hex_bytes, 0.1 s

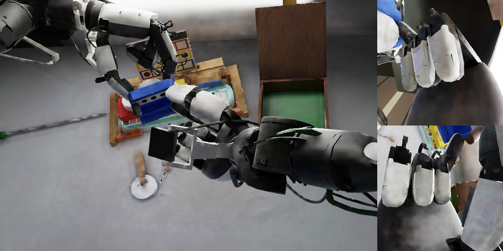R -134 506 448, -29 -26 92, 13 -96 -23, 24, tips 39 100 69, 42 49 74, 22 76 5, 36 77 -8, 48 76 -26. L -179 510 487, 28 19 -94, 95 7 30, 42, tips 36 -100 66, 37 -31 69, 23 -70 6, 37 -68 -8, 51 -65 -21. Camera 719, -18 77 61, 98 22 0

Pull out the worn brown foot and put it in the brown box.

80180381D800800800B5B800800800800800800800800800800800800800800800800800800800800800FFF800800800800800800800800800800800800800800800
